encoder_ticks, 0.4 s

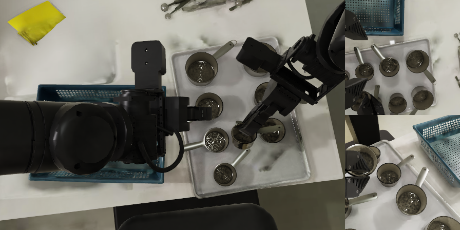R joints -121 -61 131 -122 -107 58 18, 260 -166 117, -32 39 -86, 72 -48 -49, 8. L joints -151 21 -132 -142 -164 -4 34, 292 -17 223, 17 -22 -96, -16 -97 19, 71. Camera 163 -6 862, 20 1 -98, -12 -99 -4
673,1358,3541,662,826,2713,2254,8,330,2291,551,433,186,2007,2433,71

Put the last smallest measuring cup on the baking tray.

599,1036,3574,445,1077,2788,2281,0,314,2277,540,435,194,2014,2416,72
